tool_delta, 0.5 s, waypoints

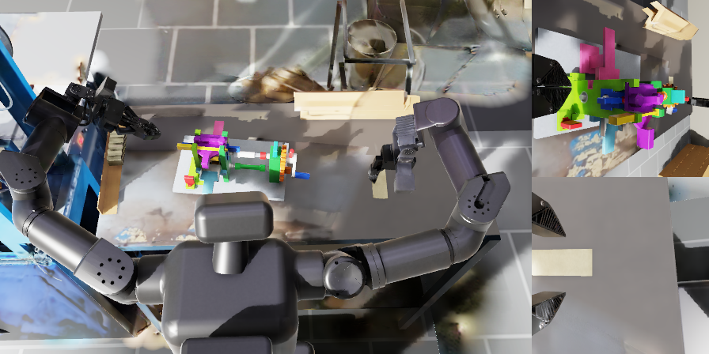R 354 1177 709, 1 100 9, -100 0 6, 62. L -332 1107 826, 82 57 -8, -9 0 -100, 0. Camera 1276, 0 85 52, 100 0 0

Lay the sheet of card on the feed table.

R501497548499502499500 L500500500
